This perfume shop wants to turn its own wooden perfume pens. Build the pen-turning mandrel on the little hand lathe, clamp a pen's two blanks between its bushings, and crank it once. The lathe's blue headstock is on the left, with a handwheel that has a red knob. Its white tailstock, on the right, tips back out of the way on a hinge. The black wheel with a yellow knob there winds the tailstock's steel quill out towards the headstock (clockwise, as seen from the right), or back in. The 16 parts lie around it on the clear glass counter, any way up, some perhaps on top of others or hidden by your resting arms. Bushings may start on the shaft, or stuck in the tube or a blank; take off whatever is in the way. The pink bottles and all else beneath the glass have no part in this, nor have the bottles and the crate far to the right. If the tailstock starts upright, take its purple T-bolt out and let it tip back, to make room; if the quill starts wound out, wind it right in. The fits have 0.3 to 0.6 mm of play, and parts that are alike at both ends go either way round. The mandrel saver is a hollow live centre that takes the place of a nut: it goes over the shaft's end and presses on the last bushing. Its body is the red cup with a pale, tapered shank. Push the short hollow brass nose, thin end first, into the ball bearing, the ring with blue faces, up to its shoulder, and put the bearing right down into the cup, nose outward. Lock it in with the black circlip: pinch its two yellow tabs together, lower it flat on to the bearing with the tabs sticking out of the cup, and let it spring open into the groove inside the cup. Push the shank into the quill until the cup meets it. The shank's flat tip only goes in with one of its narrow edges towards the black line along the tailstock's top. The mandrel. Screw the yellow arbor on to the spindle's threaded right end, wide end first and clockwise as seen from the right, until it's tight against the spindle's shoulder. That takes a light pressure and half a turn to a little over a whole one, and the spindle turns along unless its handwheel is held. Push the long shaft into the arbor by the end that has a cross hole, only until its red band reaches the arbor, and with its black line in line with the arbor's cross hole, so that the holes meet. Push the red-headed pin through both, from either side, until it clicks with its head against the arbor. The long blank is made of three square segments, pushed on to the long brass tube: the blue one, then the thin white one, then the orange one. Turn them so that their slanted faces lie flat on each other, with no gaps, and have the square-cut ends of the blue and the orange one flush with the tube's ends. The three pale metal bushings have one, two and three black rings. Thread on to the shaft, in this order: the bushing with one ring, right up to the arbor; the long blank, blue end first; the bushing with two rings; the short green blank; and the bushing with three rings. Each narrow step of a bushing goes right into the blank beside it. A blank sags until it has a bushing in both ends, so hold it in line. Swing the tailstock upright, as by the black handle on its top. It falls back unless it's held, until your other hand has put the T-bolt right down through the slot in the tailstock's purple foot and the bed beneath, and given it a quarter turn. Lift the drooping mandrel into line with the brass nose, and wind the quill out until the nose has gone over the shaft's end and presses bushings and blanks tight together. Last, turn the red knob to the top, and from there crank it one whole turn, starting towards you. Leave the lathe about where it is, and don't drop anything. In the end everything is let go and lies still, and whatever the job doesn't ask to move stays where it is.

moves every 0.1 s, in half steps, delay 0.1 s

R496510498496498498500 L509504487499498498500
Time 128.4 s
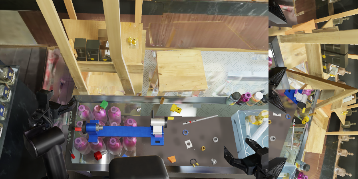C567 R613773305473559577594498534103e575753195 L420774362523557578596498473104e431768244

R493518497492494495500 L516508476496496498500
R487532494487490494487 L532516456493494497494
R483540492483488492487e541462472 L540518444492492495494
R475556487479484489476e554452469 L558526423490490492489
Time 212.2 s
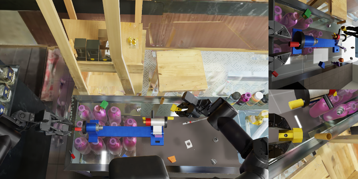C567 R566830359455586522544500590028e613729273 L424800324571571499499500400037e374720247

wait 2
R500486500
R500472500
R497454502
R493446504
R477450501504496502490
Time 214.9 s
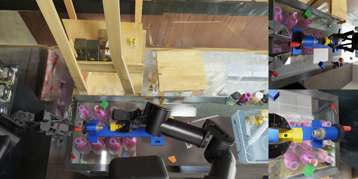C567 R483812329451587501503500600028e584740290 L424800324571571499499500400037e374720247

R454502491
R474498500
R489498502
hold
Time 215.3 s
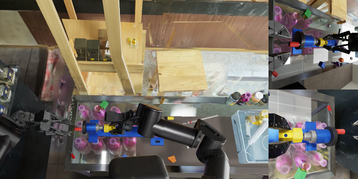C567 R475813328451587500501500600028e577743291 L424800324571571499499500400037e374720247

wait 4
L508508502
L517516504
L527522505
L531524504
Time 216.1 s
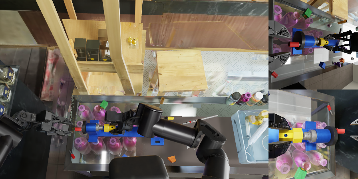C567 R475813328451587500501500600028e577743291 L425802324570571499499500400037e375722247

L530522502
L526518500
L522514501
L520514502
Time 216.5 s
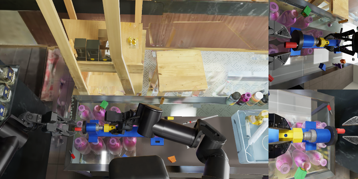C567 R475813328451587500501500600028e577743291 L430807324571571499499500400037e376726247

L514508500
L507502500
L503500501500500500464
L503500501500500500464
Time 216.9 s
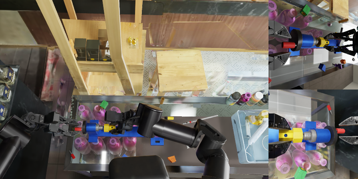C567 R475813328451587500501500600028e577743291 L431808324571571499499500400032e377727248

L503500501500500500474
L503500501500502500484
L503500501500502500484
L503498501500500500484
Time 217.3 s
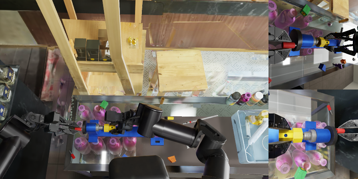C567 R475813328451587500501500600028e577743291 L431808324571571499499500400017e377728248

hold
hold
hold
hold
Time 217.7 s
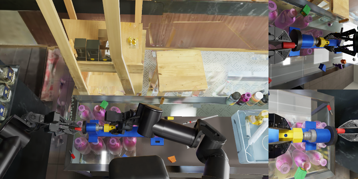C567 R475813328451587500501500600028e577743291 L431808324570571499499500400017e377727248

R498500501
R495500503
R490500504
R492500503
R496500500
hold
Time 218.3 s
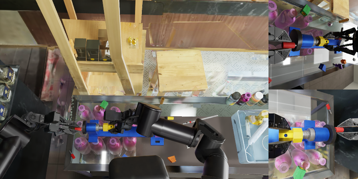C567 R473813329450587501501500600028e576743291 L431808324570571499499500400017e377727248

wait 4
R501502497499500503490
R500504496
R501504497
R496502498
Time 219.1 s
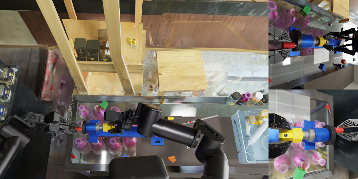C567 R473813329450586500501500600028e576743291 L431808324570571499499500400017e377727248

R493500500
R493500500
R493502500
R493502500
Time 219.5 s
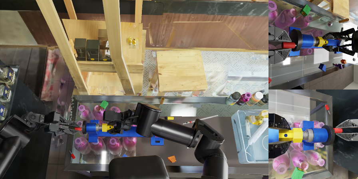C567 R472813328449586500501500600028e575743291 L431808324570571499499500400017e377727248

R493502500
R496502500
hold
hold
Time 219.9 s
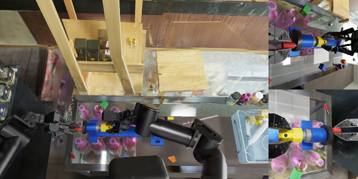C567 R471813328449586500501500600028e574743291 L431808324570571499499500400017e377727248

hold
R497500499 L502510492
R494500499 L501518483
R494500499 L500516486
R496500500 L501522490
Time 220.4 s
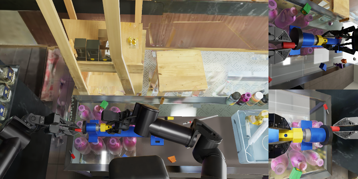C567 R470813329449586500501500600028e573743291 L431809323570571499499500400017e377728247

R496500500 L501528490
L500524493
R497500499 L501522502
L500528504
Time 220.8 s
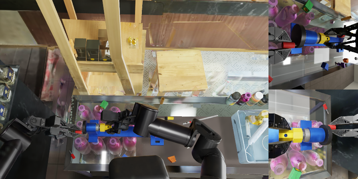C567 R469813329449586500501500600028e573743292 L431813321570571499499500400017e378729247

L500522504
R497500499 L501518509
L501518513
L501518513
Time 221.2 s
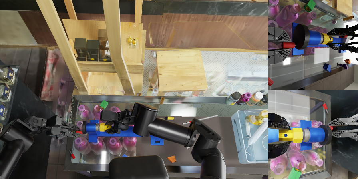C567 R469813329449586500501500600028e572744292 L431817322570571499499500400017e380733248

L501514516
R497500499 L502510518
L502508518
L501506516
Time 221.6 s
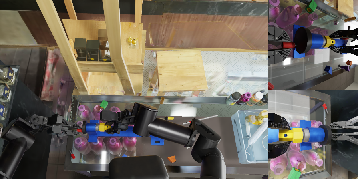C567 R469813329449586500501500600028e572743292 L431819325570571499499499400017e383736250

Re500492507 L501504516
Re500492507 L501502516
R498500501 L501500516
L501500516
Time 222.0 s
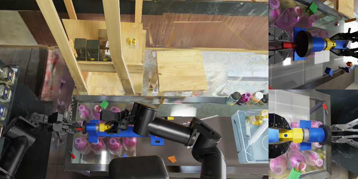C567 R469813329449586501501500600028e572743293 L432820327570571499499499400017e384738252

L501498513
L501498513
L500498512
L501496513
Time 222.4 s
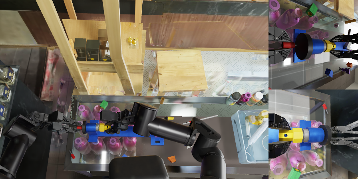C567 R469813329449586500501500600028e572743293 L432820329570571499499499400017e385739253

L500496512
R497500499 L501494513
L501494513
L502492515
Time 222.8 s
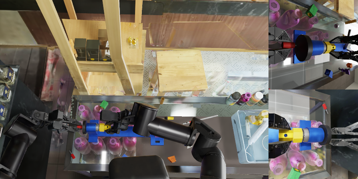C567 R469813329449586500501500600028e572743293 L432820330570571498499499400017e385739254

L501490516
L501490516
L502490515
L501492513
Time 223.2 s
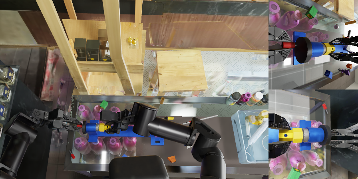C567 R469813329449586500501500600028e572743293 L432820331570571498499499400017e386739255

L501494509
L500496504
L502496503
L502496503
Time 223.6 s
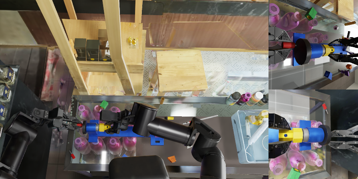C567 R468813329449586500501500600028e572742293 L432819332570571499499499400017e386739256

L502496503
L502496503
L502498503
L502498503
L502498503
L502498503
L502498503
hold
R497500499 L501488509
R496500500499498498490 L501478516
R496500500 L501480513
R497500499 L501476509
R497500499 L501480502
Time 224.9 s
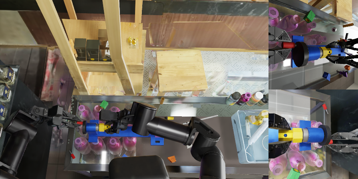C567 R468813329450587500500501600028e571742293 L432816334570571499499500400017e385738256

L501480502
R497500499 L501484497
L501484494
L500484493
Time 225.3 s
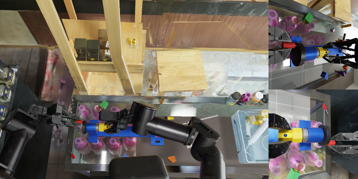C567 R468813329450587500500501600028e571742293 L432812335570571499499500400017e384737256

L500488493
R497500499 L502490492
L501492490
L501494490
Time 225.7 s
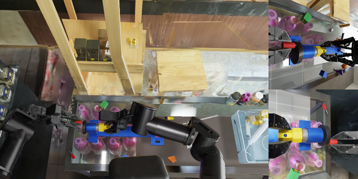C567 R468813329450587500500501600028e571742293 L432810334570571499499500400017e382735254

L501494490
L502496492
L502496492
L500496493
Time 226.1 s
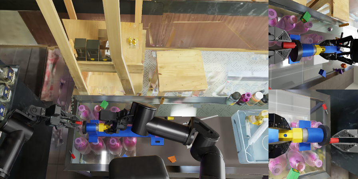C567 R468813329450587500500501600028e571742293 L432808332570571499499500400017e381733253

L500498493
L502498492
Re502492506 L501498490
Re502492506 L501498490
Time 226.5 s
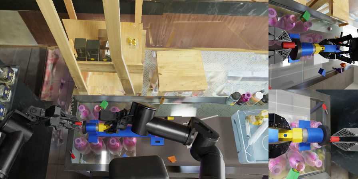C567 R468813329450587500501501600028e571742294 L432807331570571500499500400017e380732252

R497500499 L500498488
R499500498 L500498488
R499500498 L500498488
L501500490
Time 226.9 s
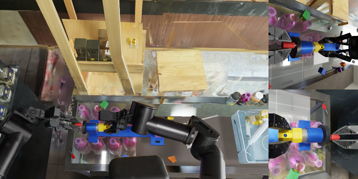C567 R467813329450587500500501600028e571741294 L432807330570571500499500400017e379731251

L501500494
L500500496
L501500497
hold
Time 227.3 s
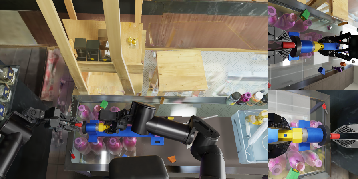C567 R467813329450587500500501600028e571741294 L432807329570571500499500400017e379730250

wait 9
L502500492
L500500486
L501500487
L502502492
L500502493
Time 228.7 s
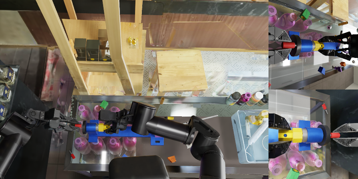C567 R467813329450587500500501600028e571741294 L432807328570571500500500400017e378729249

L500500493
L500500493
L500502493
L501502494
L501500494
L501500494
L501502494
L501502494
L500500493
L501500494
L500502488
L501504483
L502504485
L500502486
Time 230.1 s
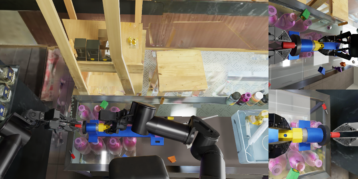C567 R467813329450587500500501600028e571741294 L432807328570571501500501400017e378729249

L500502488
L501502490
L501502490
L501502490
L501502490
L501502490
L502502492
L500502493
L500502493
L502502492
L502502492
L500504488
L500504486
L500504486
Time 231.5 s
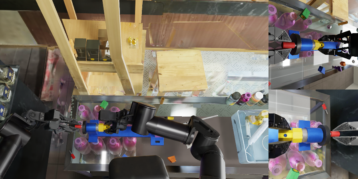C567 R467813329450587500500501600028e571741294 L432807327570571501500501400017e378728249

L500504486
L501504487
L501504487
L501504487
L500504488
L500504488
L500504488
L500504488
L500504488
L500504488
L500504488
L500504488
R500500500500500500514 L500504488
R500500500500500500512 L500504488
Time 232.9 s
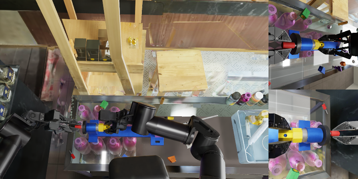C567 R467813329450587500500501600028e571741294 L432807327570571501500501400017e377728248

R500500500500500500510 L501504490
R503502498 L501502494
R503502498 L500502493
L500504493
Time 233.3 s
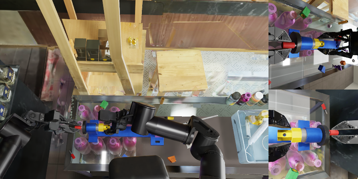C567 R467813329450586500500500600038e571741294 L432807326570571500500500400017e377728248

R504502500 L501502494
R504502500 L500502496
L500502496
L500502496
L501502494
L501502494
L500502496
L501502497
L501502497
L500502496
R507488500 L500502496
R514476500 L501502497
R520460506 L501502497
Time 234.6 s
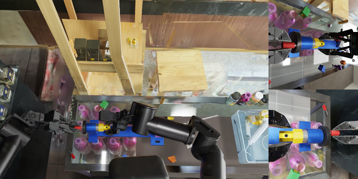C567 R468812328450587499500501600038e572741294 L432807326570571500500500400017e377728248

R525450506 L500502496
R531458509 L500502496
R537472510502498499500 L501502497
R552488512502498496500 L501502497
